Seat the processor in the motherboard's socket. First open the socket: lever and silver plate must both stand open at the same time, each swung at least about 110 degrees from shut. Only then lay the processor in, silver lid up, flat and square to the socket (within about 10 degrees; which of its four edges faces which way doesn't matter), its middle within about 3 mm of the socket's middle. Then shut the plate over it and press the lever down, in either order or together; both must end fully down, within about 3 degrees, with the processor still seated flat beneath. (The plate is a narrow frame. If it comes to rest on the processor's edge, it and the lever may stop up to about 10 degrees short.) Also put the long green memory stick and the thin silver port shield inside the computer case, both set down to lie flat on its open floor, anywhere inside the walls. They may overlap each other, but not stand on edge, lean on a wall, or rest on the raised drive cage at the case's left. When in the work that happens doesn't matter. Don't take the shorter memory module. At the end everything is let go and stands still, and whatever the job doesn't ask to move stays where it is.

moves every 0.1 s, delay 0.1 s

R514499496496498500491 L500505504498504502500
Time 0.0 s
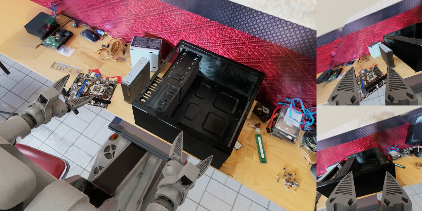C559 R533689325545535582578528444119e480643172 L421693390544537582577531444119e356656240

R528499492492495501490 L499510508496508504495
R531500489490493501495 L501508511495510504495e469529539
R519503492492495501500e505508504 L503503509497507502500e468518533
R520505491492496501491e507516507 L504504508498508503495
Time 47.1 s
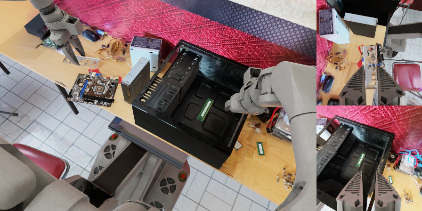C559 R573688358504593536599500488049e558608254 L415691424518598494472500404046e353574365

R515499479501496500500 L520485490
R515497481502495500506e497499479 L521488490
R519496478502493500506e496500475 L528487487500499498500
R524489478503493500500 L532487483
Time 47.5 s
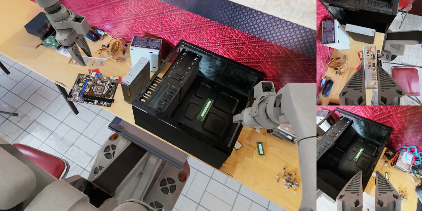C559 R579690347501593536600500496053e557611245 L424686418520598494473500404046e355571364

R516492487503495500500 L521491489
R515497484502495500500 L522494489500499500500
R518498479502493500500 L529495486
R522498475503492500500 L533495483499499499500
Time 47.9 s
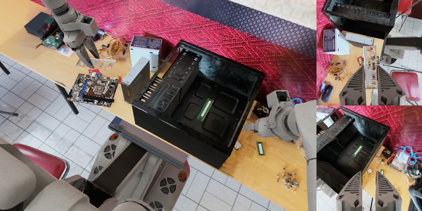C559 R586689339497593538600500505054e556613238 L435683412522597495475500403046e358568364

R516497484503495500500 L522497488
R513505488503494500505 L522498489
R513513488503490500505 L530498486500500499500
R520503493505488499500 L534499483499500499500e516501507
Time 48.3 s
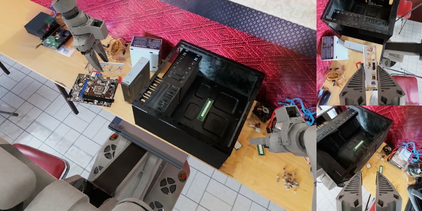C559 R591694330492592538599502516057e553616232 L445682407523597495476500403046e364567366

R515497499505492498500 L523500487e511503506
R505514501503493499500 L522502487499499500500
R501520510504490500500 L531499484499499499500
R497530509503489501500 L535499482
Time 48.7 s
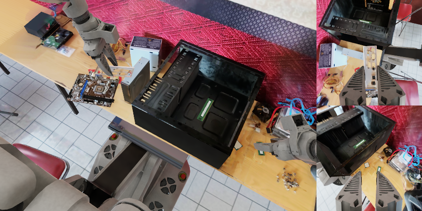C559 R596697329488590542596500528059e553616230 L455682401524597494476500403046e369567368

R497526503501492501500 L524500488
R495526505501493501500 L525500488500499499500e514504506
R493530510501492501500 L532498486e516505507
R491535512502490501500 L534501481498500499500
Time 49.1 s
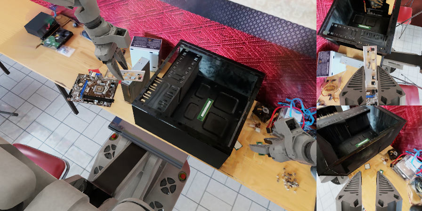C559 R594707332482589543592500539059e554616234 L466682396525597495477501403046e376566369

R494524509501492500500 L524501487
R494525507501493500500e505500518 L526500487499499499500
R493527513502492501500e505504523 L532498484
R493532513502490501500 L536499481499500498500
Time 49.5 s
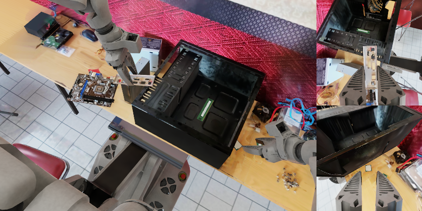C559 R592718336477587543588500548059e556617241 L476683390526596495478501402046e383567370

R492525509501492501500 L527499487
R494515500500496500500 L527499486
R497502502 L533497483499499498500
R499498502 L538498480
